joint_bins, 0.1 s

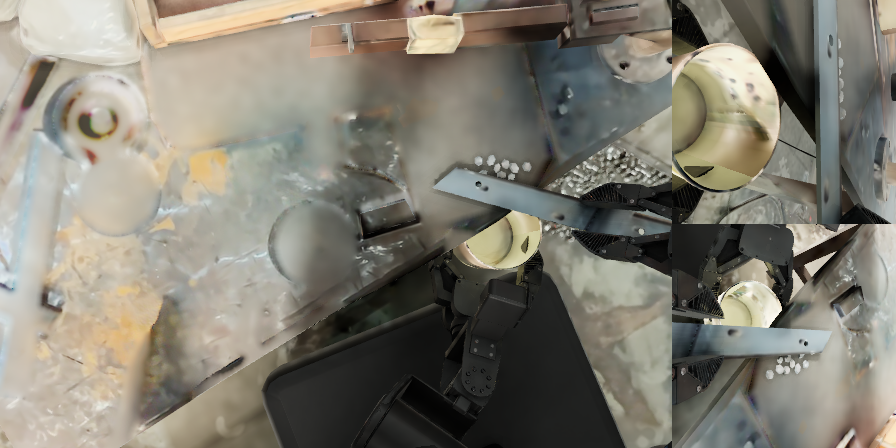R joints 53 -34 -3 -128 5 18 34, 198 -192 21, 38 54 -75, 82 -57 1, 36. L joints 10 8 -56 -61 2 -16 20, 225 -111 -100, 71 -53 -47, -60 -80 0, 94. Camera 208 134 861, 9 -6 -99, -34 -94 2

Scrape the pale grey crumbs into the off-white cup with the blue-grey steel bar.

131 129 129 127 130 127 126 0 129 133 127 124 130 127 128 123
